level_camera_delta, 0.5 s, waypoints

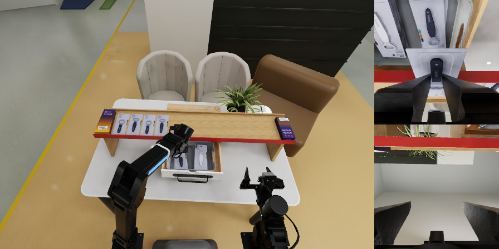R 320 744 369, 0 3 100, -100 2 0, 84. L -21 812 520, -1 86 52, -100 -1 0, 17. Camera 1095, 2 77 63, 100 -3 0

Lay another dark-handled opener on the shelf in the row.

R500500500 L478503637500502499483
